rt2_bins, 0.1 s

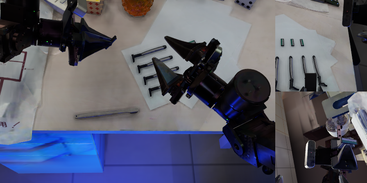R 326 -81 223, 69 72 4, -28 32 -90, 54. L 384 38 175, 9 -95 -28, -96 -15 22, 9. Camera -1 -1 697, 44 -5 -89, -1 -100 5

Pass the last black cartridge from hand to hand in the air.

0 130 138 129 130 128 128 94 124 121 135 117 129 129 255
